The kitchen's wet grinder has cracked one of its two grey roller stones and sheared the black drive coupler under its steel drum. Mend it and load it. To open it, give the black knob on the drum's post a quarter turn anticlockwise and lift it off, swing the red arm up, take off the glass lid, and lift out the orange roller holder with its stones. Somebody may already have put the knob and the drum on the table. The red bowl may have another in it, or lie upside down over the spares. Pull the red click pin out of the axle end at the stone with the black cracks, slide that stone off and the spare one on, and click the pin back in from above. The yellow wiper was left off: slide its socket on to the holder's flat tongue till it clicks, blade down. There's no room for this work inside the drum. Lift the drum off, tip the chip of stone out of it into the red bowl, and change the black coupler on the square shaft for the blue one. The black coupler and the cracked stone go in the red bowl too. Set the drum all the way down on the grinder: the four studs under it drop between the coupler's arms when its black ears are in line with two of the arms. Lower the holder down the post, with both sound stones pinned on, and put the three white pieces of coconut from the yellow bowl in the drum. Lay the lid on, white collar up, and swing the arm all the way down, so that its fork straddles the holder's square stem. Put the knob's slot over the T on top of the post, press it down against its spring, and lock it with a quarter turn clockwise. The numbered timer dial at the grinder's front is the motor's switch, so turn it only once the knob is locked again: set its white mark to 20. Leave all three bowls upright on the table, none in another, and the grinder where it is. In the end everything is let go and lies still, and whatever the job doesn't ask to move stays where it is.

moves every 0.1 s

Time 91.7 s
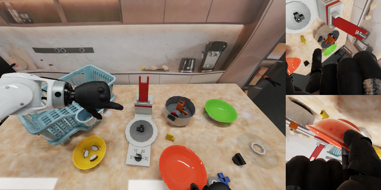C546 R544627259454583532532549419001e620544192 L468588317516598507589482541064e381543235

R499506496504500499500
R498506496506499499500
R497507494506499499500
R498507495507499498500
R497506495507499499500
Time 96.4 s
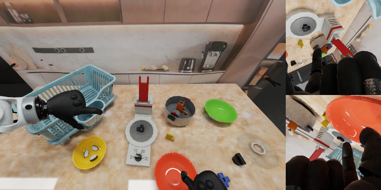C546 R540629268462587533535546419033e618549193 L448595313530595497573479566064e375537221

R481493521497505499500
R480496526495506497500
R475492531495507498500
R482493521497505499500e488523499
R482494521497505499500e485525500
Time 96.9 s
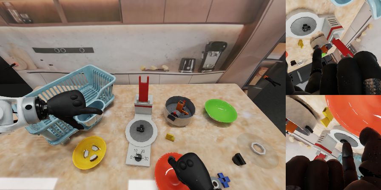C546 R532628279471591528528536411033e613560194 L448595312530595497573479566064e375537221

R481497527495507497500
R476493533496508497500
R482494522497505499500
R483495521497504499500
R482499526494507496500
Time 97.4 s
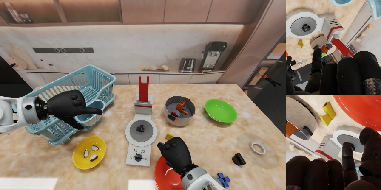C546 R524628292480595522519526405033e602574199 L448595312530595497573479566064e375537221

R477496532495508496500
R483496522497505498500
R484497522496505498500
R482499527494507497500
R476496532495507497500
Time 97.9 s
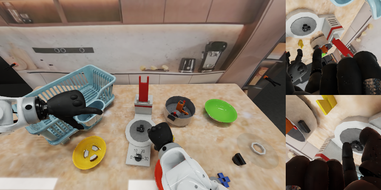C546 R516628303487598515509516402033e588585210 L448595312530595497573479566064e375537221

R484498522497504497500
R484498522497505497500
R482500526494507496500
R478497529495507497500
R486498523497505498500
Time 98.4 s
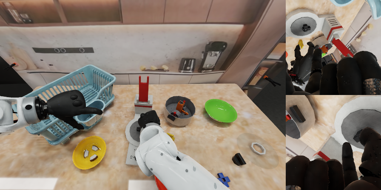C546 R506627317495600507498507400033e569589226 L448595312530595497573479566064e375537221

R489503516497504498500
R491507513497504498500
R491506512498503498500
R494505510498502499500
R495504508498502499500
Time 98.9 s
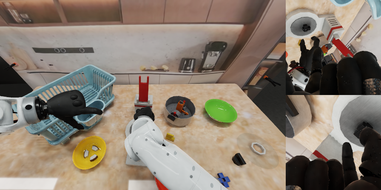C546 R502630323498600502493502400033e561588233 L448595312530595497573479566064e375537221

R496504506
R496503506499501499500
R496503506499502499500
R495502506
R496502505
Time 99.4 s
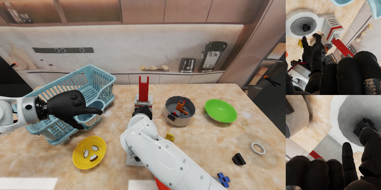C546 R500632326500600500490500401033e557588235 L448595312530595497573479566064e375537221

R498501503
hold
hold
R498499500
hold
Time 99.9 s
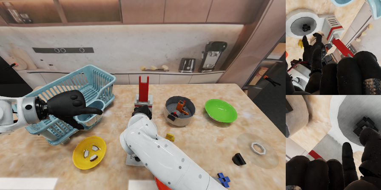C546 R500632326500600501490501401033e556587236 L448595312530595497573479566064e375537221

hold
hold
hold
R500499500499501500527
R500499500499501500527
R500500500500500500512
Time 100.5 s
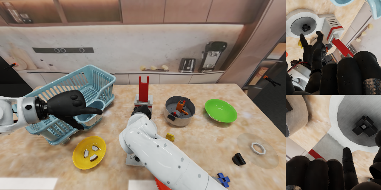C546 R499632326500600500490500401059e555587236 L448595312530595497573479566064e375537221

hold
hold
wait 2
R501504500
R501506501
R501508500
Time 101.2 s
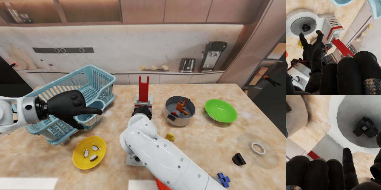C546 R500633327500600500490500401060e555587236 L448595312530595497573479566064e375537221

R500508500500501500500
R500508500
R499507500
R498506500
R498507500
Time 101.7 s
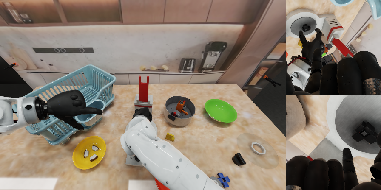C546 R501637327500600500488500401060e555588235 L448595312530595497573479566064e375537221

R498507500
R498508499
R498507499
R498508499
R498506499
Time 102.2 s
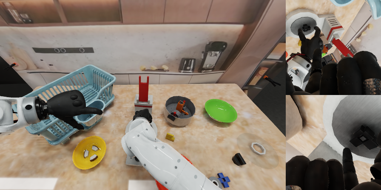C546 R501641327500600500488500401060e554588235 L448595312530595497573479566064e375537221

R497503499
R497500499
R497500500
R498500500
R498499500
R498499500
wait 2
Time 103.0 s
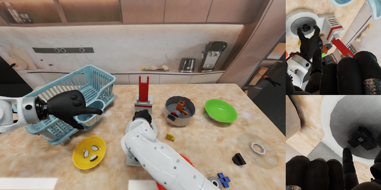C546 R500641327500600500489500401060e554588235 L448595312530595497573479566064e375537221

R500500500500501500460
R500500500500501500460
R500500500500500500481
R501500500500500500485
R501500500500500500485
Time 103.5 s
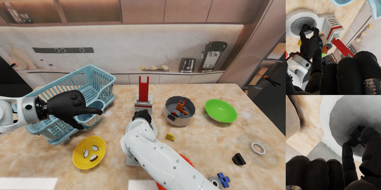C546 R500641327499600500488500401035e554588235 L448595312530595497573479566064e375537221

R501500500500500500485
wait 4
R500493500
R500485500
R500481500
R500481501
R511478490500496500490
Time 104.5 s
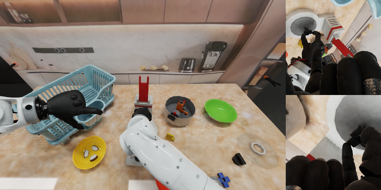C546 R501634325500600499490499401035e557588235 L448595312530595497573479566064e375537221

R521475477500492500490
R524485472501492500490
R522495472501492501490
R522501472500492501490
R523500473500492500490
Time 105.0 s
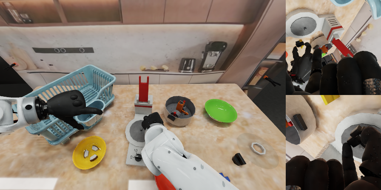C546 R513629312500600500505500400035e576588224 L448595312530595497573479566064e375537221

R522499473500492500490
R522499474500492501490
R523500473500492501490
R524500473500492500490
R523500473500492500490
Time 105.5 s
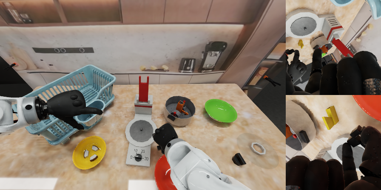C546 R524630298499600499520500402035e594581212 L448595312530595497573479566064e375537221

R523499473501492500490
R523499472500492500490
R523500473500492500490
R523502474500492500490
R523504473500493499490
